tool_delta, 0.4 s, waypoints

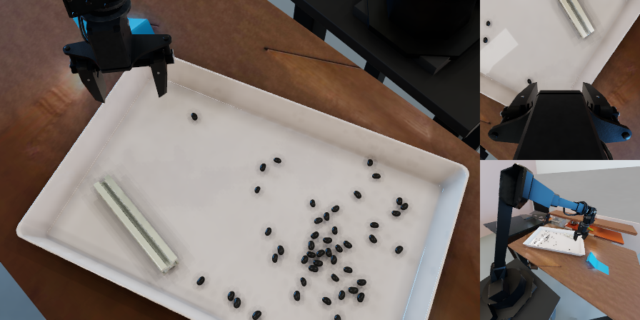R -114 448 324, 5 99 -14, -99 4 -10, 56. Camera 533, 0 89 47, 100 0 0

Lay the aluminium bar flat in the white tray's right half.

R543507517498483474500
